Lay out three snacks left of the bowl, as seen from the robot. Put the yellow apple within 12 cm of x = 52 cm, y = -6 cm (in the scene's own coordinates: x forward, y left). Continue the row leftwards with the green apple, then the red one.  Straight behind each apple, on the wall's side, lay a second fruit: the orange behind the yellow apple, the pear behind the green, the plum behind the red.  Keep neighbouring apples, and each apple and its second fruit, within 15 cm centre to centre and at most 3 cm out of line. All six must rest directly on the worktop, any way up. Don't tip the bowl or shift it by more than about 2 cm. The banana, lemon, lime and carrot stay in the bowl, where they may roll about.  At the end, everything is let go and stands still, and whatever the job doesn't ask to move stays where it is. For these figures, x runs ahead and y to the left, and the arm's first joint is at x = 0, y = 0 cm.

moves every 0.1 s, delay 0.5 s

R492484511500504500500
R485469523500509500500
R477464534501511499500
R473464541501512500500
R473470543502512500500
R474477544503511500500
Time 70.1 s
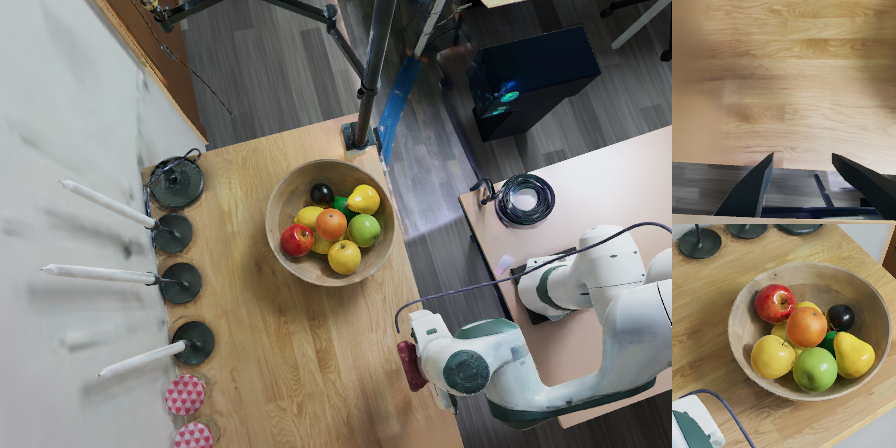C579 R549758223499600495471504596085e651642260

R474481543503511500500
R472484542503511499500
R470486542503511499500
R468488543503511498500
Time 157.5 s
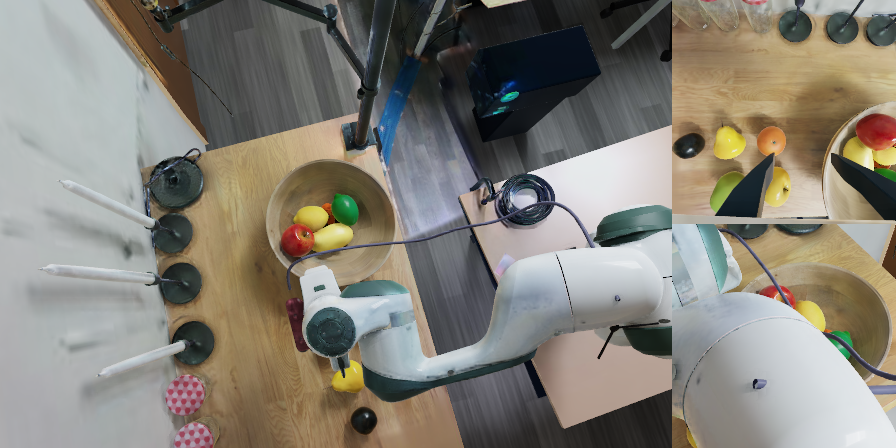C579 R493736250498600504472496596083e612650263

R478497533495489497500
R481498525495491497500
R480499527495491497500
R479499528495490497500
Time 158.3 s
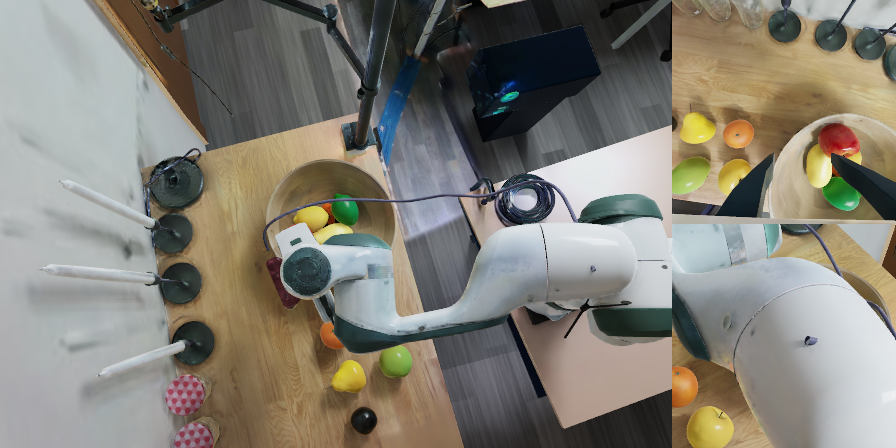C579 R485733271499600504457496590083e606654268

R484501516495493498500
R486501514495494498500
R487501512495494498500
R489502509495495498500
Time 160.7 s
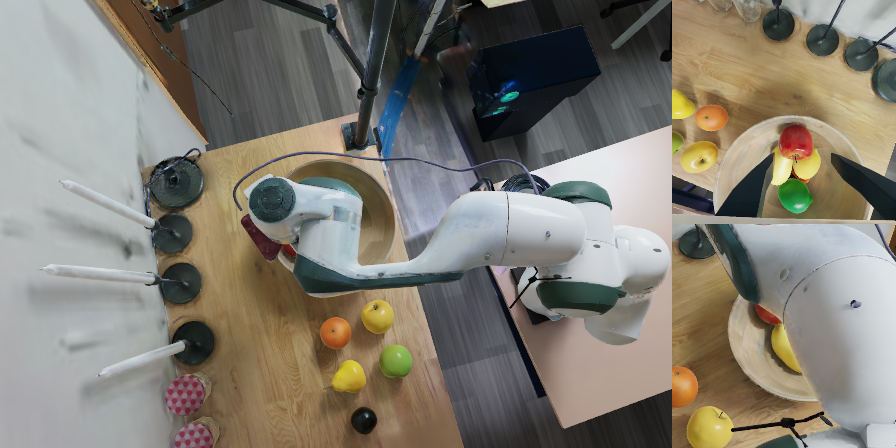C579 R475732290501600500441501581083e594664275

R502499500
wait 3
R501513499
R500527499
R499540499
R498548499
R497548500
R497544501
R498535502
R498527503
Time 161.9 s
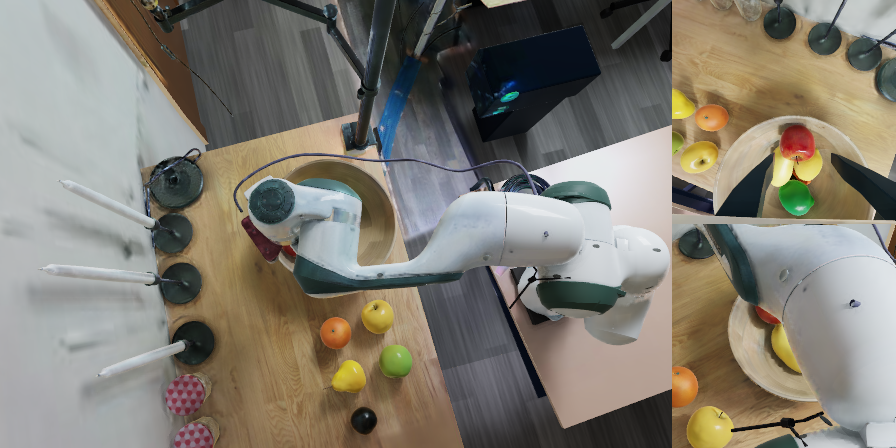C579 R475735290501600500441501581083e594664275

R498518503
R497512503
R497509503
R497507502
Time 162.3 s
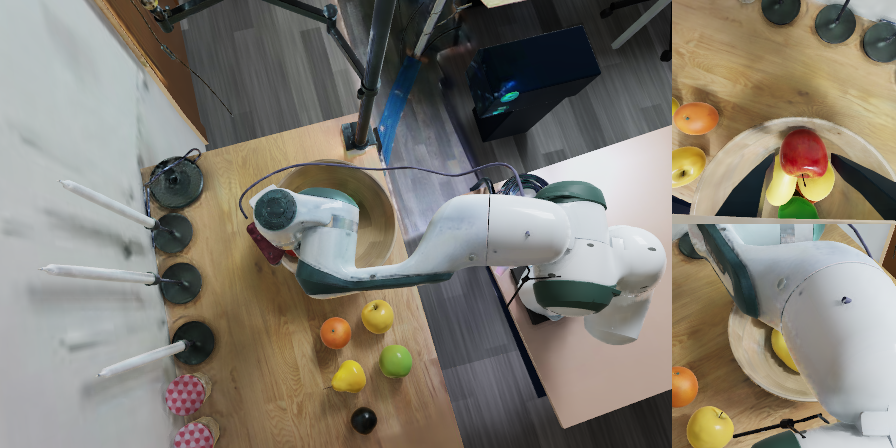C579 R475749289502600499440502580083e593666275

R497507502
R497507503
R497507503
R497506503
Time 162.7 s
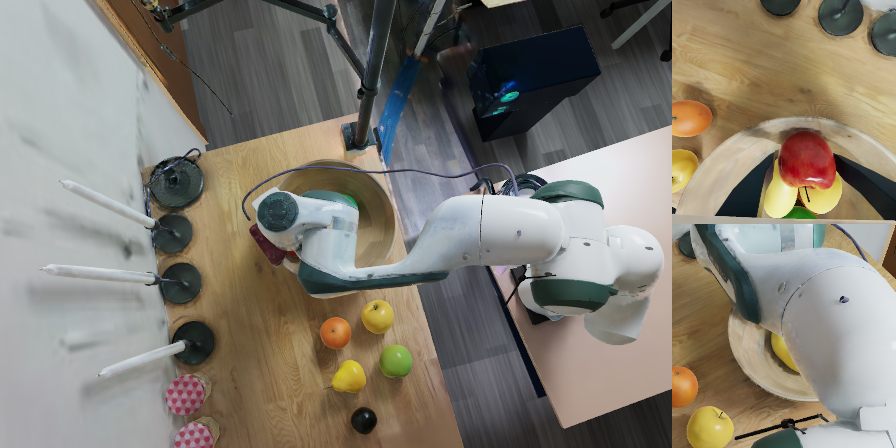C579 R475752289502600499440502580083e592666276

R498506503501501501495
R498504502501501500495
R499502502501500500490
R499501501501500500490
R498500501501500500490
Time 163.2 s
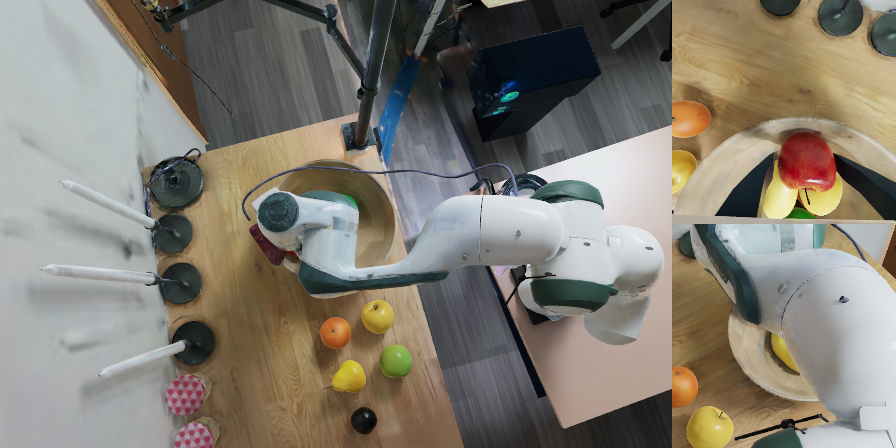C579 R475753289501600499441502580083e592666276

R499500500501500500490
R499500500501500500495
R499500500501500500495
R499489500501500500495
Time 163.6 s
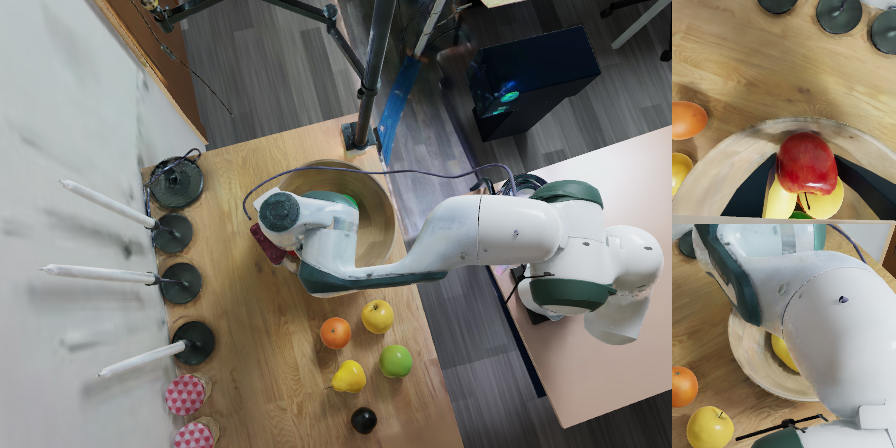C579 R475754290501600499441501581077e592666276

R499478500501500500505
R503459495
R508442489
R519436477
